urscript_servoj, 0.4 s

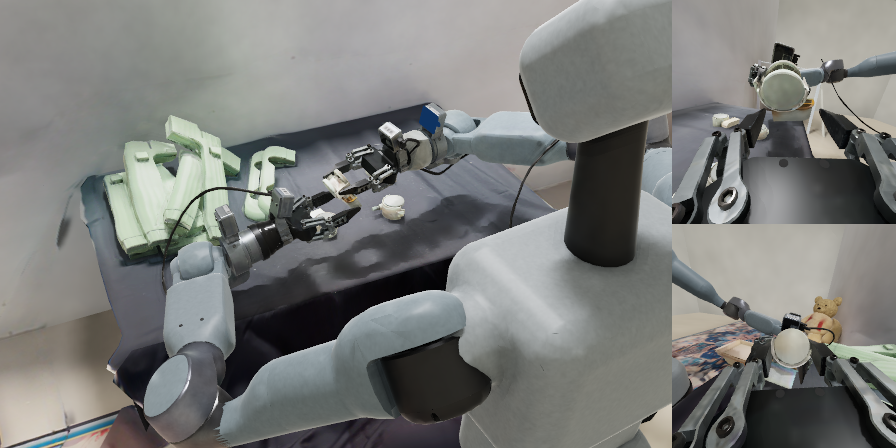R joints 11 55 -61 61 80 25 -71, 542 30 173, -13 99 0, 98 13 16, 49. L joints 18 -52 22 -65 -67 -4 74, 526 15 139, -1 -99 16, -99 3 14, 75. Camera -367 515 900, 69 -37 -62, -47 -88 0
servoj([0.1955, 0.9529, -1.0599, 1.0656, 1.4011, 0.4336, -1.2340]) # right
rq_move(133) # right
servoj([0.3111, -0.9152, 0.3776, -1.1362, -1.1627, -0.0727, 1.2962]) # left
rq_move(66) # left

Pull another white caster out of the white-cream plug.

rq_move(241) # right
servoj([0.3111, -0.9152, 0.3776, -1.1378, -1.1619, -0.0704, 1.2960]) # left
rq_move(166) # left
